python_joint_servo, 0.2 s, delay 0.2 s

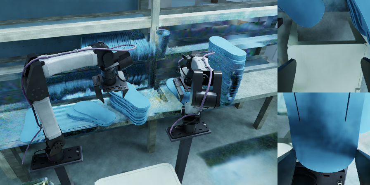R joints -23 52 40 -60 -8 -23, 143 -358 99, 33 2 -94, 3 -100 -1, 78. L joints -72 90 87 -76 -21 -72, 125 32 195, 40 -6 -91, 3 -100 8, 86. Camera -607 107 780, 77 -21 -61, -26 -97 0
right.servo_j([-0.394, 0.903, 0.692, -1.055, -0.144, -0.403])
right.gripper.move(0.078)
left.servo_j([-1.253, 1.566, 1.510, -1.318, -0.373, -1.258])
left.gripper.move(0.086)

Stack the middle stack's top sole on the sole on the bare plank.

right.servo_j([-0.611, 1.057, 0.631, -0.837, -0.238, -0.621])
right.gripper.move(0.050)
left.servo_j([-1.354, 1.799, 1.761, -1.397, -0.466, -1.409])
left.gripper.move(0.087)
